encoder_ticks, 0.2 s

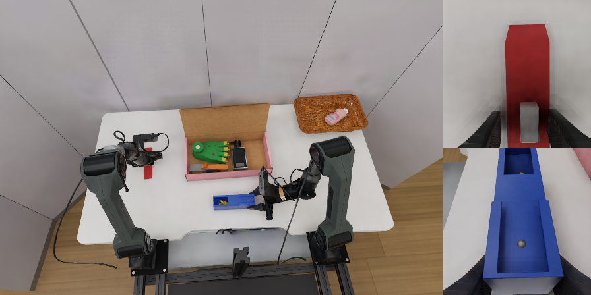R joints 13 122 -21 -70 -56 -8, 172 -79 29, 1 83 -56, 100 -1 0, 45. L joints 7 117 -55 0 18 1, 372 348 16, 26 2 -97, 9 -100 0, 38. Camera -147 23 1051, 48 0 -88, -4 -100 -2
2192,3433,1809,1252,1408,1953,45,2127,3378,1426,2042,2253,2065,38

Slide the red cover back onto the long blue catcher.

2193,3433,1809,1252,1408,1953,0,2123,3383,1419,2037,2251,2068,38
